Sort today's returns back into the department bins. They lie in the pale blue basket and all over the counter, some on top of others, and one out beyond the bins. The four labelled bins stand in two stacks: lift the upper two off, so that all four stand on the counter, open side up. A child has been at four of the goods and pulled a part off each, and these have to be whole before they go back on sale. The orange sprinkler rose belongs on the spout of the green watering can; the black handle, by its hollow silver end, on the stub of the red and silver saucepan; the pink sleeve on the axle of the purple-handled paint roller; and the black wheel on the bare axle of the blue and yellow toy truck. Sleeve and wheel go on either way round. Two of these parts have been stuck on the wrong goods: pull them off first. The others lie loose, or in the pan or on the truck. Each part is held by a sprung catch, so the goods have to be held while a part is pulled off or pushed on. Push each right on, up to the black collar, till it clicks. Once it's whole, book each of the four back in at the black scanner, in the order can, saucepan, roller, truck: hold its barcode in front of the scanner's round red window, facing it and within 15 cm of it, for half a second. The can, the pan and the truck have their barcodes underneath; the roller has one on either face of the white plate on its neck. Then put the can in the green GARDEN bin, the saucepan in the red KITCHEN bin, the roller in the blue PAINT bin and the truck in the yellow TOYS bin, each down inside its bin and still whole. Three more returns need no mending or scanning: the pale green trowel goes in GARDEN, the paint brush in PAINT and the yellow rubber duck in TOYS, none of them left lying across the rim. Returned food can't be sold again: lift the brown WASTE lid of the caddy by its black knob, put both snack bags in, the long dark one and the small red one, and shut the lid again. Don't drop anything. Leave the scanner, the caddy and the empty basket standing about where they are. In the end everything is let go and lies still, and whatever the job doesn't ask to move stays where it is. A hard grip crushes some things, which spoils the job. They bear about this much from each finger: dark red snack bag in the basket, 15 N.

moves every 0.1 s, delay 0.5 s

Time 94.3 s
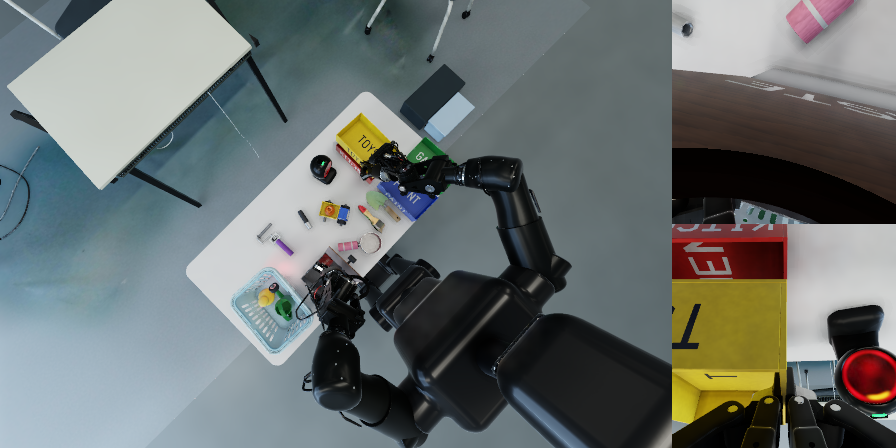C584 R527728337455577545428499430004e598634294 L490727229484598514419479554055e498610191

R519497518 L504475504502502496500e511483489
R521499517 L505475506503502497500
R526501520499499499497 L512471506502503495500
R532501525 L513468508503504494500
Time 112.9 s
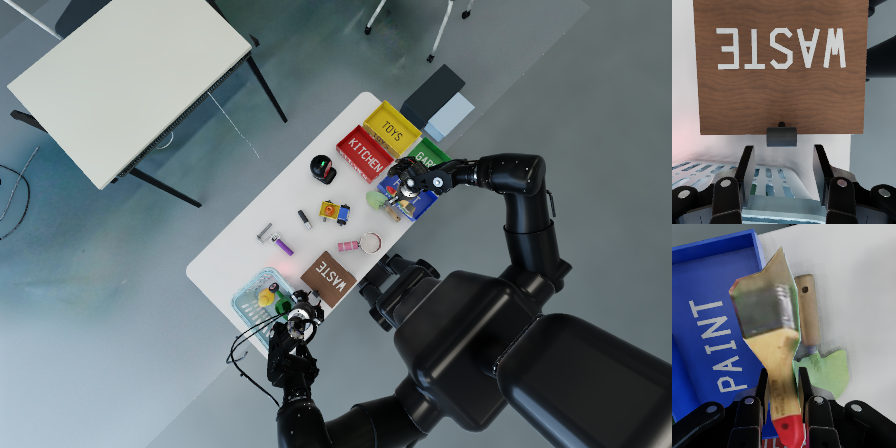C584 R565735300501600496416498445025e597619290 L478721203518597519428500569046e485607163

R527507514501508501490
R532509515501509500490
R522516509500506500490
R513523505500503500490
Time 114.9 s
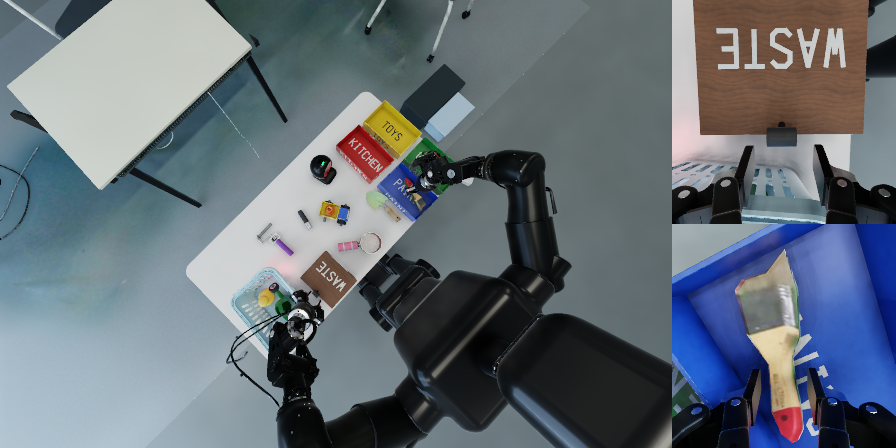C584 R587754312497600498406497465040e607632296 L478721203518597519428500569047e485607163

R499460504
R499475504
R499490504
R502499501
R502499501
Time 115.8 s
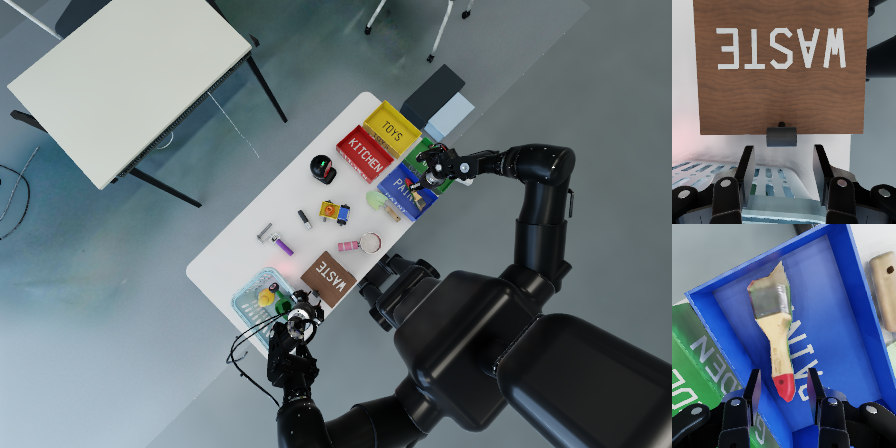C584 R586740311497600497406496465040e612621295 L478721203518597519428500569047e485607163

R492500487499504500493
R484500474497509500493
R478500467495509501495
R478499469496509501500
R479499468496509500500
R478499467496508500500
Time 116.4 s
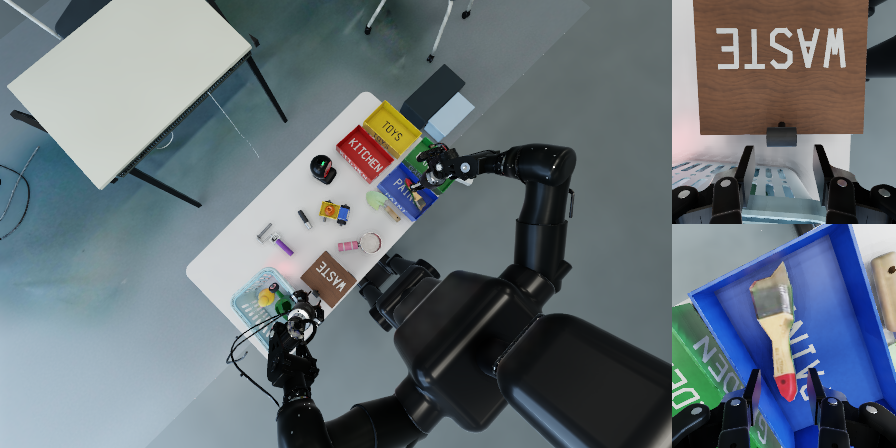C584 R587739311497600497406497467039e612621295 L478721203518597519428500569047e485607163

R479499468496509500500
R479499468496509500500
R479499468496509500500e480498493
R479499467496509500500e478498492
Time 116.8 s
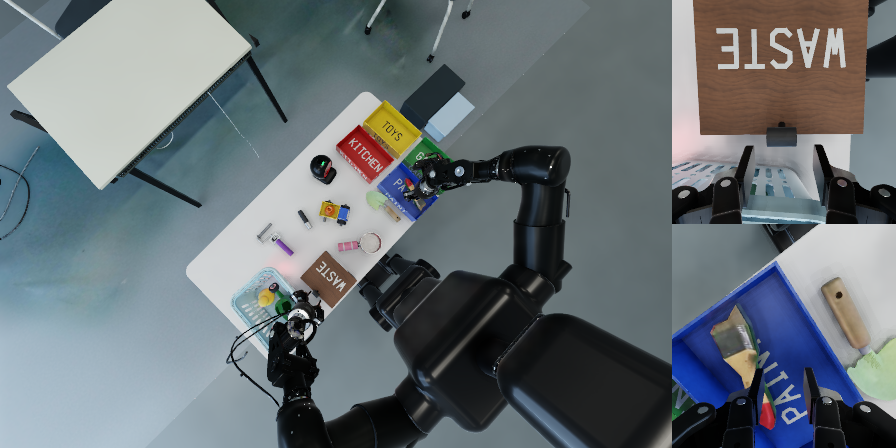C584 R579739299496600492402495482034e608620294 L478721203518597519428500569047e485607163

R479500468496508500500
R479500467496508500500
R480501467496509500500
R481501466496509499500
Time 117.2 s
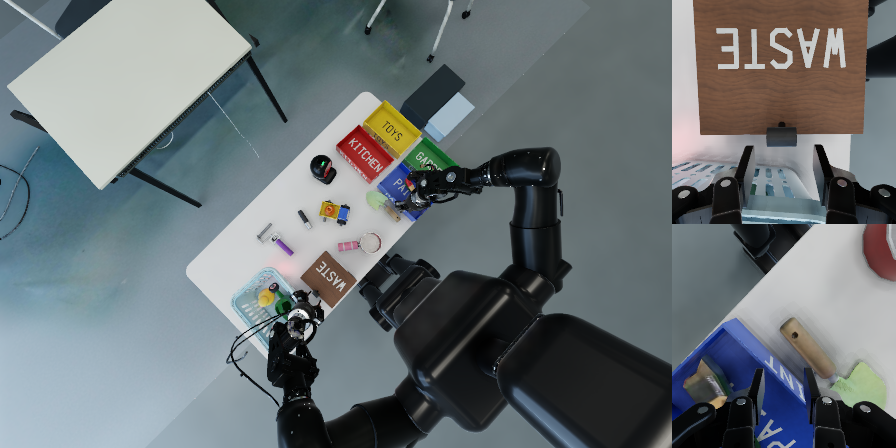C584 R571739286494599487400494498034e603620292 L478721203518597519428500569047e485607163

R480502466496509499500e481505492
R481503468496509499500
R484503472496507500500
R486503476497506500500
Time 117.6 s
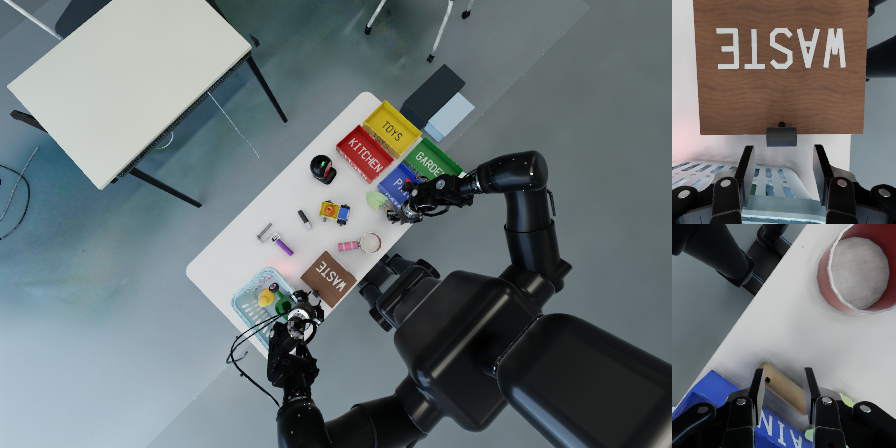C584 R562738273492598483401494513034e596621290 L478721203518597519428500569047e485607163

R489503481498505499500
R491503484498504500500
R493505488
R496506490499502500500
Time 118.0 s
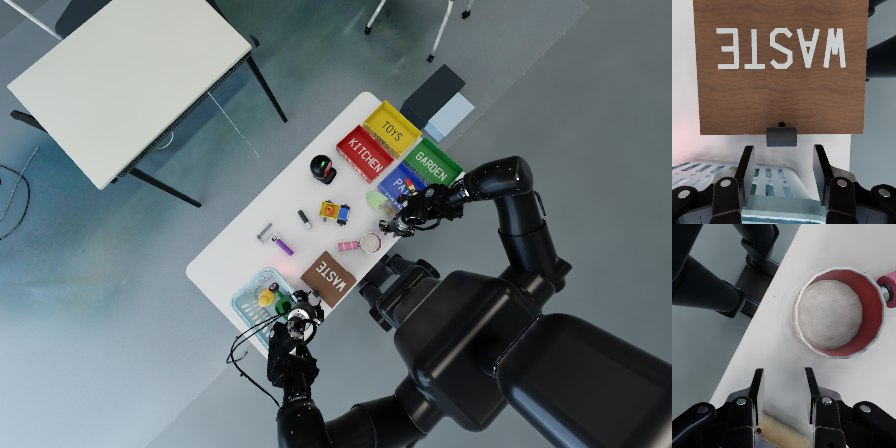C584 R555739261490597479404496527034e590623288 L478721203518597519428500569047e485607163

R496506492
R496505492499501500500
R496505492
R496505493499501500500
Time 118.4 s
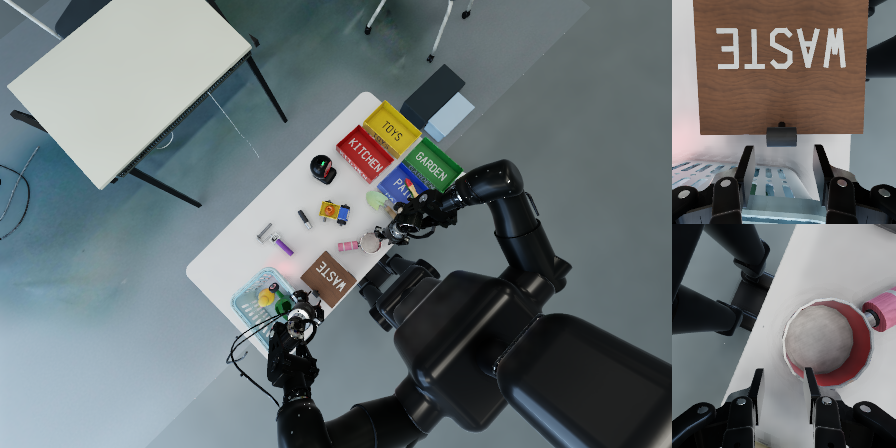C584 R550740254489597477406497534034e587625286 L478721203518597519428500569047e485607163

R497505494
R498503495
R499501497
R499500498
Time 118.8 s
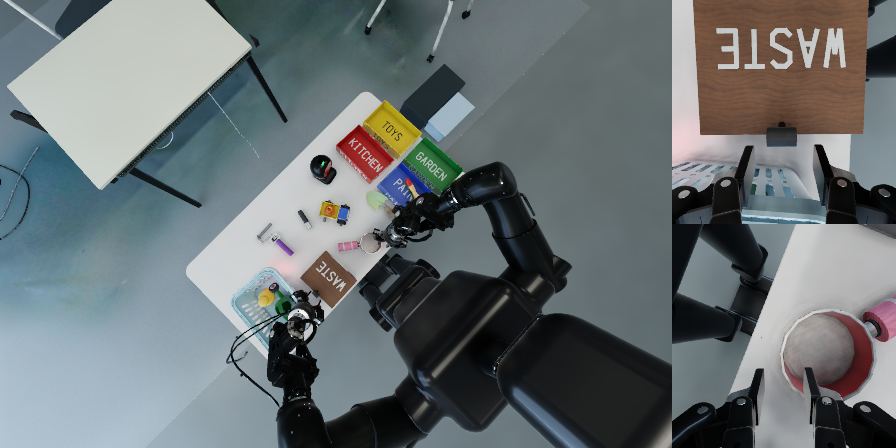C584 R549742252488597477407498536034e585628286 L478721203518597519428500569047e485607163

R499500498
R499500498
R499500498
hold
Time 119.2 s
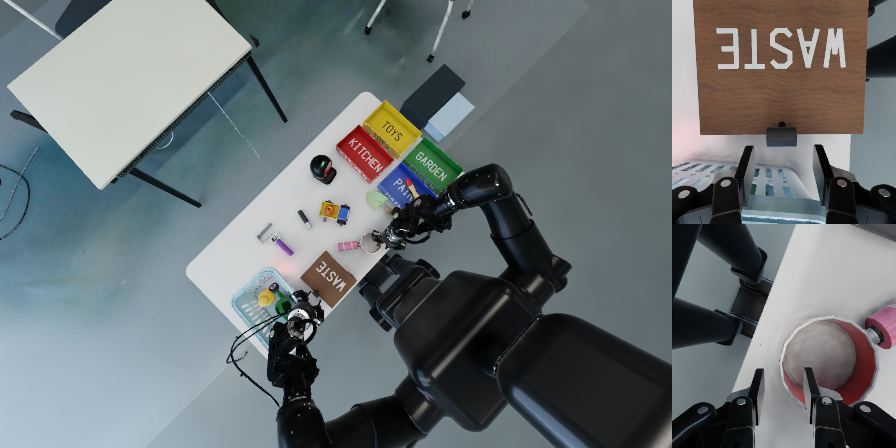C584 R548743250488596476407498537034e584629286 L478721203518597519428500569047e485607163

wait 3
R499509499500501500500
R498518497
R500522495
R501523496
R501518497
R502512498
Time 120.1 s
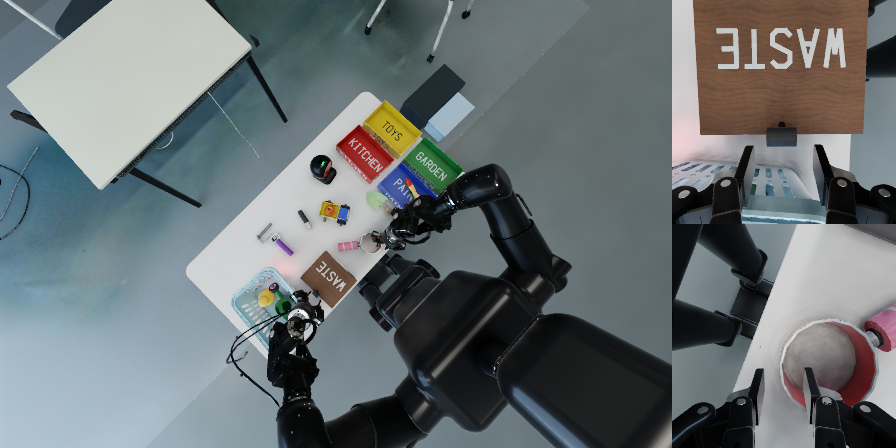C584 R548743250488596476407498537034e584630285 L478721203518597519428500569047e485607163

R502506499500500499466e503509503
R502503501500500499466e504506503
R501501501499500500478
R500500501500500500495
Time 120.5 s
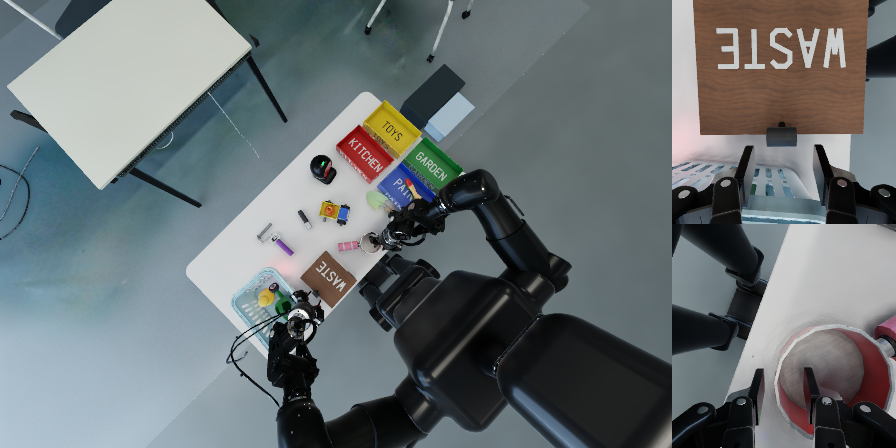C584 R547751249488596476408498538034e581636285 L478721203518597519428500569047e485607163

R501500501500500500495
hold
R501490501
R500480501
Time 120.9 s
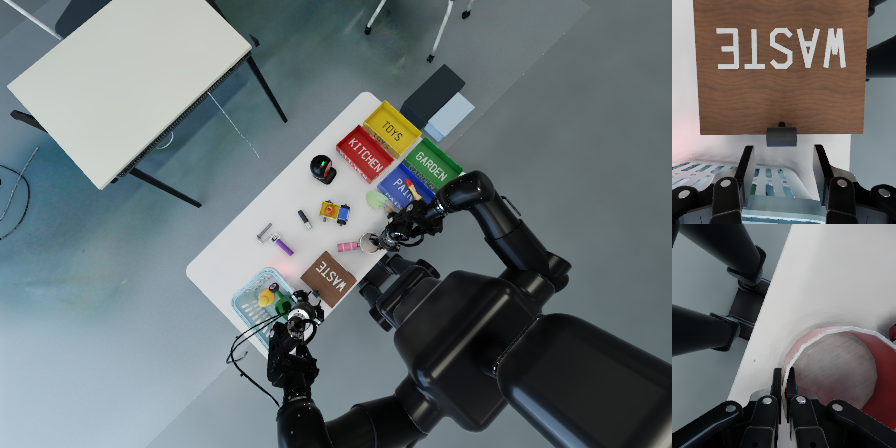C584 R547753248488596476407498538006e582639285 L478721203518597519428500569047e485607163

R497473502
R496472501
R497483501
R497493501
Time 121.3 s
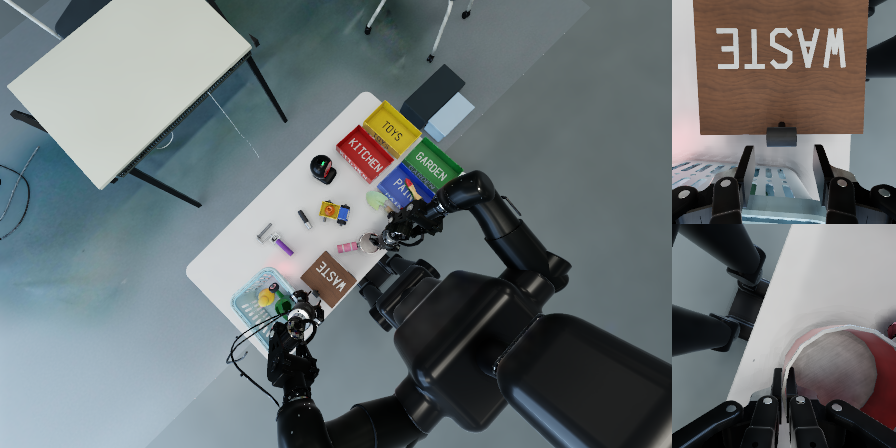C584 R548753248489596475407499538006e582639285 L478721203518597519428500569047e485607163

R498498501
R498499500
R498499500
R498499500
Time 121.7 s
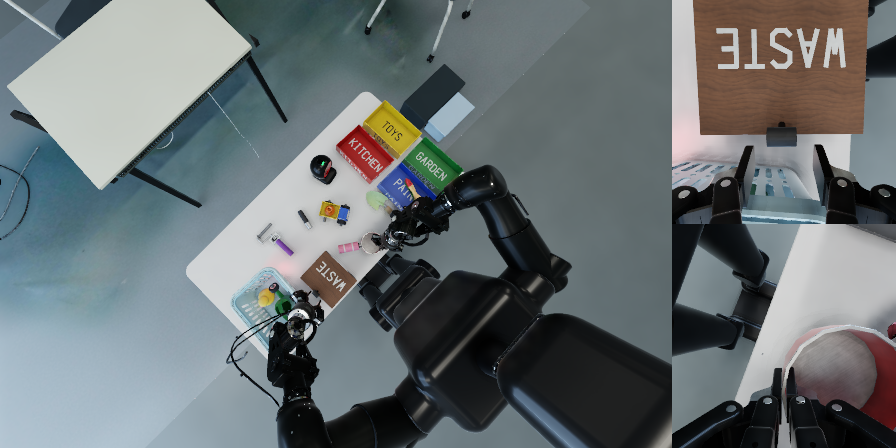C584 R548744248489596475407499538006e584632286 L478721203518597519428500569047e485607163

R498499500
R498499500
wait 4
R497496502499498504496 L506489508503498498515
R494492503498497509496 L513479517506496496515
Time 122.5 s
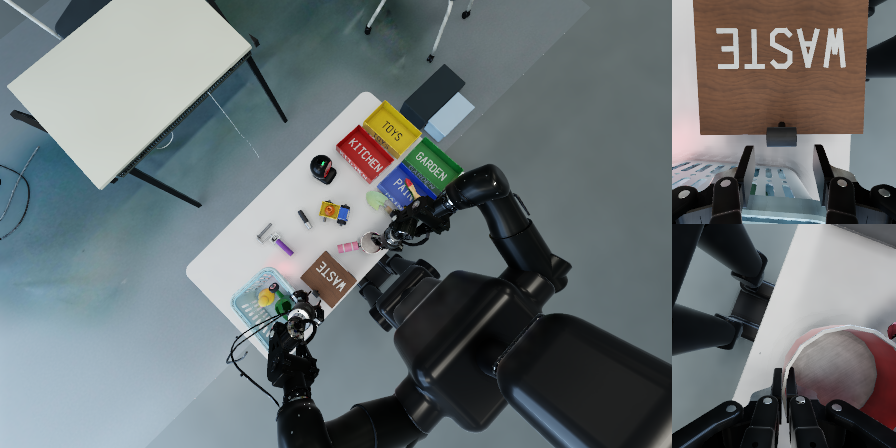C584 R547744248488596476407498538006e584631286 L478721203518597519428500569047e485607163

R494491507498497511496 L517473522508496495510
R498494506499498507496 L512481514505497497500
R497494505499498507496 L511481514505497497500
R494491504498497510496 L514476517507496496500
R493490505498497511496 L516472521508496495500
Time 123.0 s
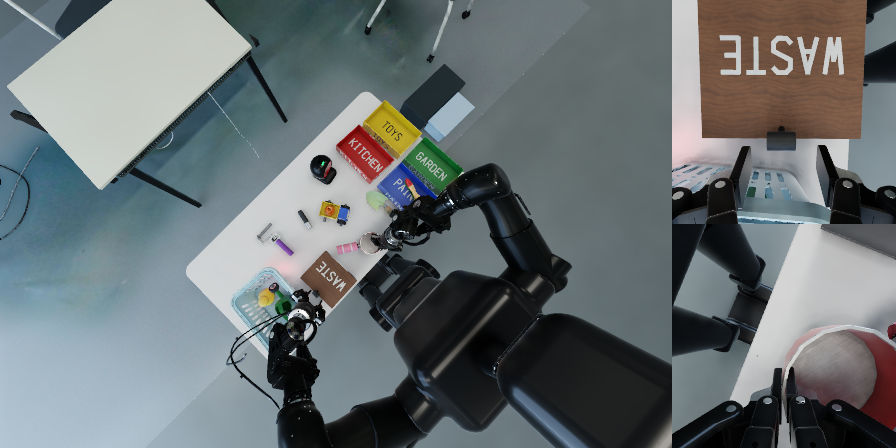C584 R546742248485595474407495536006e585631287 L480719205519596522426500568055e486606162

R497494504499498506496 L511480514505497497500e506492495
R497494503499498506496 L510480514505498497500
R495492503498497509496 L514476517506497496500
R493490504498497511496 L516472520508496495500
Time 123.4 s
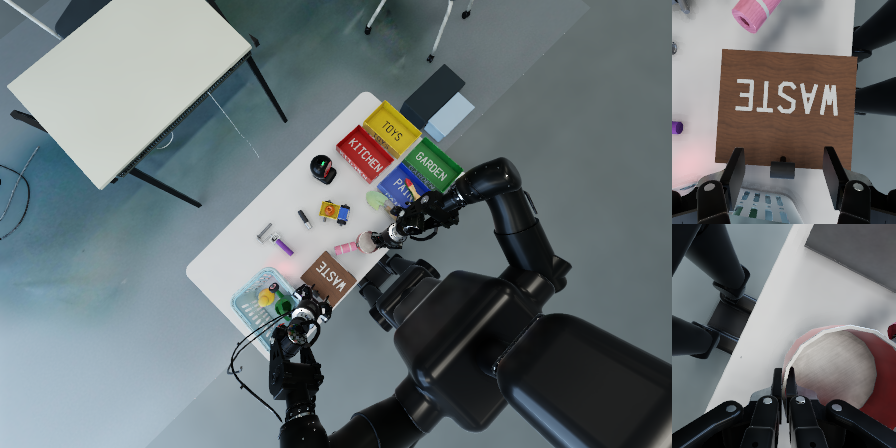C584 R543739249473592471407483532006e590629289 L485710212523592531423498563061e488602158

R497495503499498507496 L511481513506498497500
R497494502499498507496 L510480513505498497500
R495492501498497509496 L513475517506497495500
R493491502498496510496 L515471520507497494500
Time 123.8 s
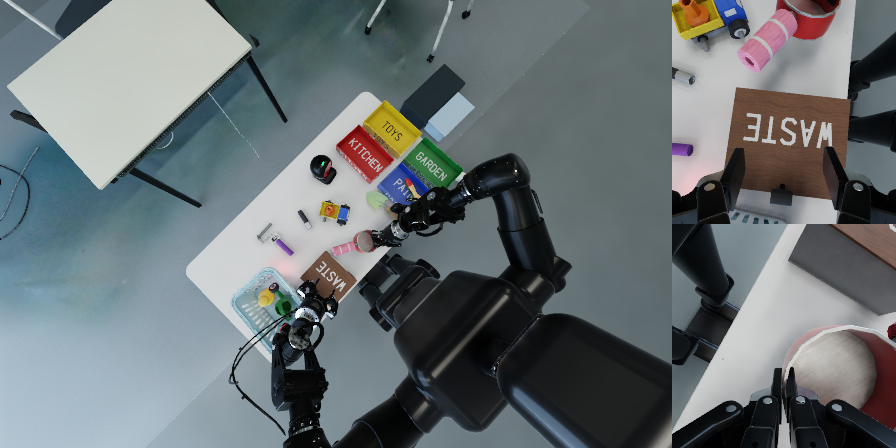C584 R540735250463587467408472528006e594629291 L490701219527588540419498559061e490599154

R497495503499498507496 L510481513505498496500
R496495503499498507496 L510481513505498497500
R495492501498497509496 L513475516506497495500
R493490503498497510496 L514470520507497495500e499503488
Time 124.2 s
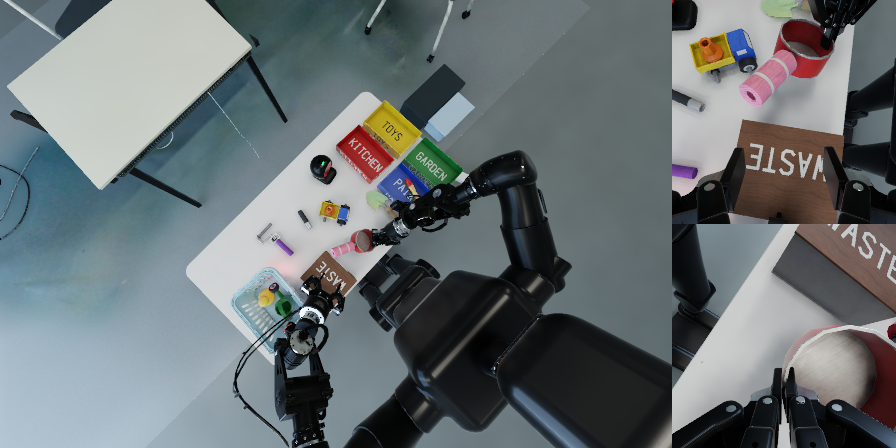C584 R537732251454581464412460524006e598629293 L495692225530582548417498555061e492597151

R496494503499498507496 L509480513505498497500e497505490
R493492503499497509496 L509481513505498496500
R490487501498495514496 L512477516505497495500
R492490502498497510496 L509481513504498497500
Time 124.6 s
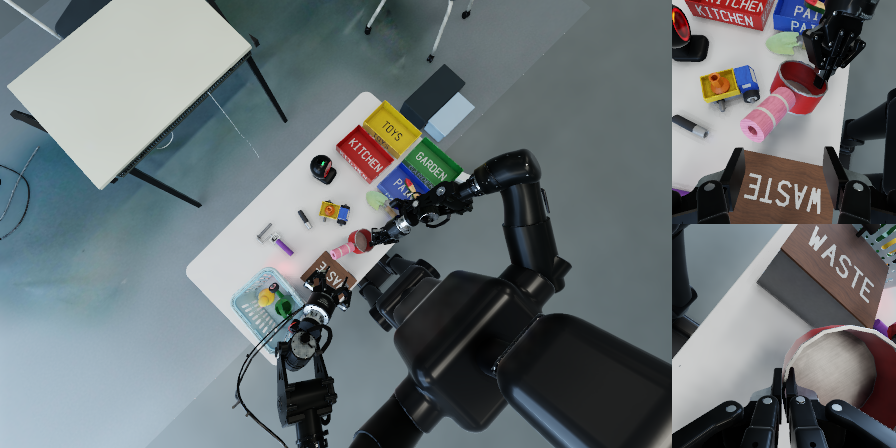C584 R534728251446574459416449521006e602630294 L500683231533576556414499552061e493596148

R492490502498497511496 L503493505
R488484501498494516496 Le495506497
R489483503498494516496 Le494507496
R491487503498496512496
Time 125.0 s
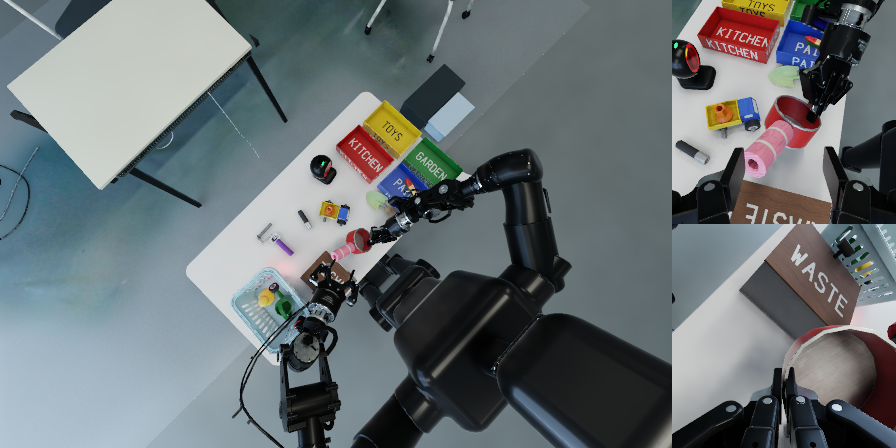C584 R530724252438564455423438517006e604631296 L505673238536569563413501549061e493597145

R492489502498497510496
R496495501499498506496
R497497500499498504496
R497495499499498505496
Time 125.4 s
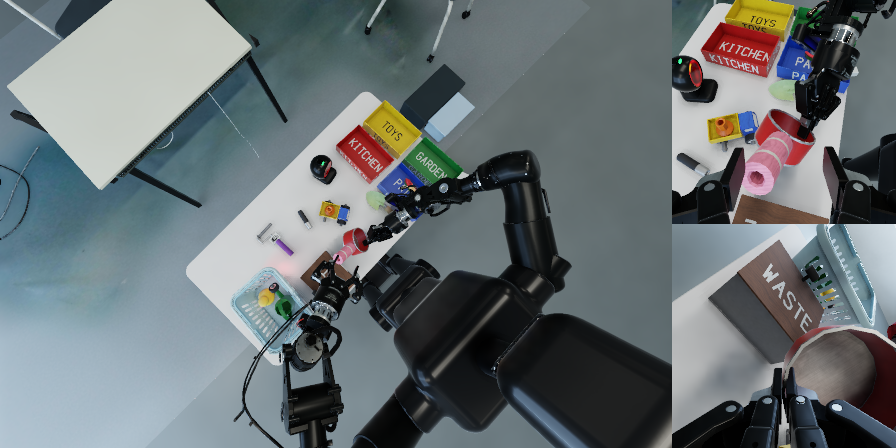C584 R526717252430550448436424513006e606635296 L506670240536567565412501548061e493597145

R496494499499498506496
R497495499499498505496 Le495506496
R496495499499498505496e506512501 Le495507496
R496494499499498506496e507513501
